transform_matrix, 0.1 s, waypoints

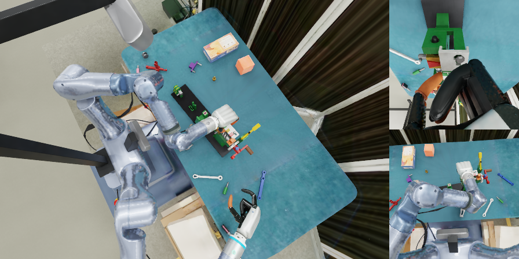R 302 -358 301, 10 100 0, 100 -10 0, 40, tips -39 90 119, -59 124 141, -43 77 79, -57 76 66, -73 78 56. L 438 -109 191, 9 -49 -87, 99 15 2, 36, tips 14 91 123, 35 128 142, 30 83 80, 44 81 69, 59 84 56. Camera 197 -224 1051, 12 20 -97, 87 -50 0
right matrix: -0.001 0.995 0.099 0.302 -0.004 -0.099 0.995 -0.358 1.000 0.000 0.004 0.301; gripper: 0.040; thumb: -0.039 0.090 0.119; index: -0.059 0.124 0.141; middle: -0.043 0.077 0.079; ring: -0.057 0.076 0.066; little: -0.073 0.078 0.056
left matrix: -0.118 0.989 0.091 0.438 0.860 0.148 -0.488 -0.109 -0.496 0.021 -0.868 0.191; gripper: 0.036; thumb: 0.014 0.091 0.123; index: 0.035 0.128 0.142; middle: 0.030 0.083 0.080; ring: 0.044 0.081 0.069; little: 0.059 0.084 0.056

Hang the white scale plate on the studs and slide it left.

right matrix: 0.002 0.995 0.099 0.302 0.004 -0.099 0.995 -0.358 1.000 -0.002 -0.005 0.301; gripper: 0.042; thumb: -0.039 0.091 0.118; index: -0.059 0.123 0.141
left matrix: -0.117 0.989 0.091 0.438 0.861 0.147 -0.487 -0.107 -0.495 0.022 -0.869 0.191; gripper: 0.034; thumb: 0.014 0.092 0.122; index: 0.035 0.127 0.142
